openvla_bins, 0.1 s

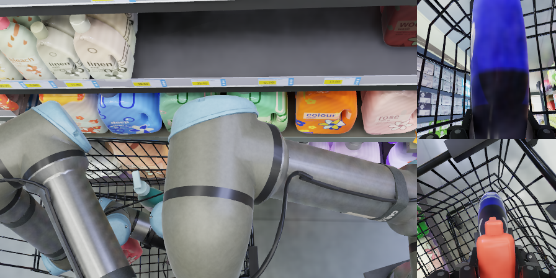R -19 273 1285, 22 38 90, -42 87 -26, 36. L -7 309 1377, 90 38 23, 30 -90 31, 53. Camera 860, -10 -39 -92

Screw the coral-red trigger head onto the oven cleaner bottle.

128 128 128 128 128 128 153 127 128 129 128 128 128 231
